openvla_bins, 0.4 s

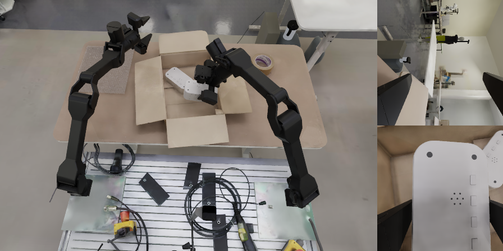R 50 -147 932, -51 32 80, 9 -91 42, 75. L -180 -447 1022, 62 -67 41, 4 -49 -87, 86. Camera 904, -1 -44 -90

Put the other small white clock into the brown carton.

125 134 145 127 131 125 199 130 135 142 128 128 128 255
